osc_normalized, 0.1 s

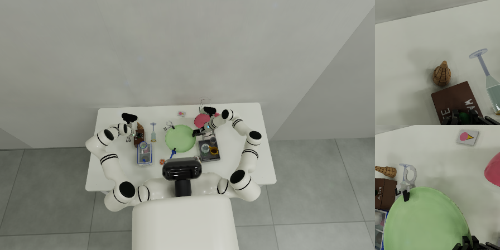R 421 -95 114, 7 56 -82, 15 -82 -55, 5. L 473 271 80, 32 -11 -94, -33 -94 0, 19. Camera -187 -10 1438, 46 -3 -89, -9 -100 -1

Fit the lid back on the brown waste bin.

[0.000, 0.000, 0.000, 0.000, 0.000, 0.000, 1.00, -0.002, 0.001, -0.003, 0.000, 0.000, 0.000, 0.06]
